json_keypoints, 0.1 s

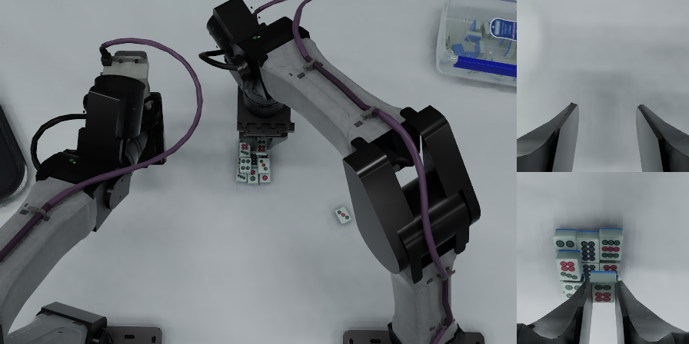R 313 -10 47, 12 3 -99, 0 -100 -3, 16. L 309 173 67, 69 1 -72, 1 -100 -1, 40. Camera -10 -15 860, 32 1 -95, 2 -100 -1
{"right": {"points": [298.4, -13.2, 166.5, 312.9, 8.2, 47.9, 313.0, -27.5, 46.9]}, "left": {"points": [226.7, 170.9, 153.5, 309.7, 142.6, 66.3, 309.3, 202.8, 67.1]}}

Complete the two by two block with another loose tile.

{"right": {"points": [300.0, -11.5, 164.4, 316.9, 5.8, 46.0, 316.9, -23.0, 45.3]}, "left": {"points": [225.9, 172.1, 154.0, 308.6, 141.8, 67.1, 308.9, 202.1, 67.3]}}
